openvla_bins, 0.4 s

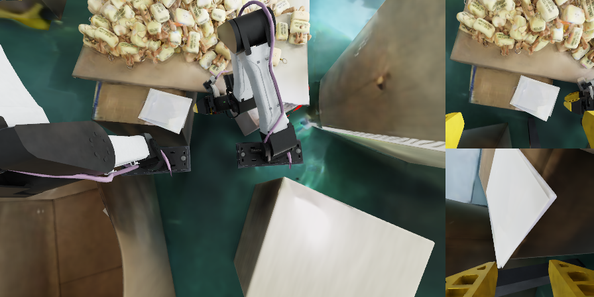R -97 -156 756, -93 15 34, 31 -16 94, 41. L -270 -280 335, -8 -31 95, 99 -8 6, 94. Camera 736, 3 -15 -99

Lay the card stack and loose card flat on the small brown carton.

138 121 100 129 127 128 112 128 128 128 128 128 128 255
